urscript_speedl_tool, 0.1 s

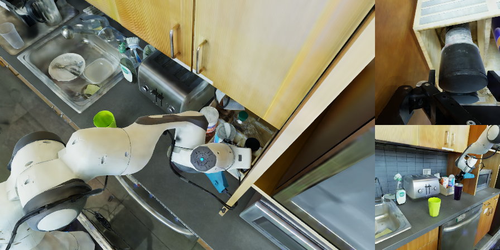R 218 907 342, 51 79 34, -57 1 82, 69. Camera 1181, 1 89 46, 100 -1 0

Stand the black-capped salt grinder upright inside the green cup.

speedl(in_tool([-0.013, -0.007, 0.002, 0.03, -0.03, 0.00]), a=5)
rq_move(68)
